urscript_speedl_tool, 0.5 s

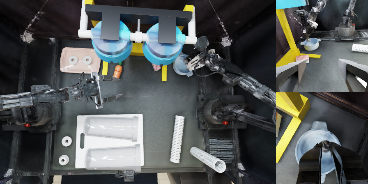R 314 754 299, -26 84 48, 87 -1 49, 14. L -50 646 113, 95 24 19, 17 10 -98, 61. Camera 856, 5 99 14, 100 -5 0

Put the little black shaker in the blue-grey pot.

speedl(in_tool([-0.036, -0.002, 0.052, 0.00, -0.01, -0.01]), a=5) # right
rq_move(255) # right
speedl(in_tool([0.000, 0.000, 0.000, 0.00, 0.00, 0.00]), a=5) # left
rq_move(2) # left
